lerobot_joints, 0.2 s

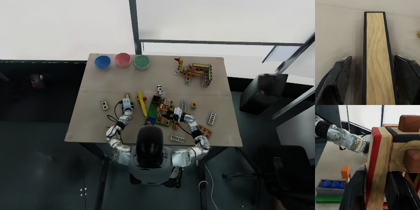R joints -35 -51 36 12 58 -11 57, 304 -57 142, 22 98 0, 98 -22 0, 20. L joints -51 40 -52 33 -77 6 35, 441 207 12, 85 20 -49, 24 -97 1, 52. Camera -180 -18 1139, 48 0 -88, 4 -100 2
{"right_j1.pos": -35.2, "right_j2.pos": -50.5, "right_j3.pos": 35.7, "right_j4.pos": 12.3, "right_j5.pos": 58.3, "right_j6.pos": -11.4, "right_j7.pos": 57.3, "right_grip.pos": 24, "left_j1.pos": -50.6, "left_j2.pos": 40.0, "left_j3.pos": -52.3, "left_j4.pos": 33.0, "left_j5.pos": -77.2, "left_j6.pos": 6.3, "left_j7.pos": 35.1, "left_grip.pos": 63}

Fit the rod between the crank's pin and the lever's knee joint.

{"right_j1.pos": -35.2, "right_j2.pos": -50.5, "right_j3.pos": 35.7, "right_j4.pos": 12.3, "right_j5.pos": 58.3, "right_j6.pos": -11.4, "right_j7.pos": 57.3, "right_grip.pos": 0, "left_j1.pos": -50.7, "left_j2.pos": 39.8, "left_j3.pos": -52.6, "left_j4.pos": 33.4, "left_j5.pos": -76.7, "left_j6.pos": 5.7, "left_j7.pos": 34.6, "left_grip.pos": 15}
